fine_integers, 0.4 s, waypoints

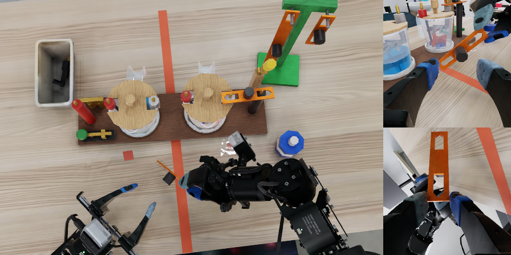R 207 -20 98, 16 82 -54, -47 -42 -78, 21. L 199 67 83, 59 -81 6, -80 -59 -6, 40. Camera 132 -15 817, 24 -4 -97, -15 -99 0
20714,-2028,9830,-20561,6169,1102,2135,19937,6678,8309,15858,-8628,17413,4012

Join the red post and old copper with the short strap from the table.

21033,-764,10713,-19831,7406,2004,0,19924,6683,8307,15859,-8620,17409,3920
